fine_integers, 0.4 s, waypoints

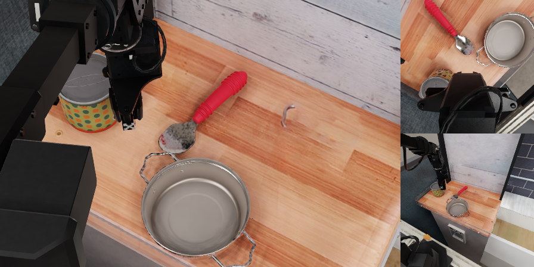R 285 134 95, 0 0 -100, -77 -63 0, 19. Camera 9 -121 624, 45 28 -85, 53 -85 0
28502,13390,9514,-28376,13415,-19,1865

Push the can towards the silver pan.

29374,17445,9581,-26267,17255,-11,1776
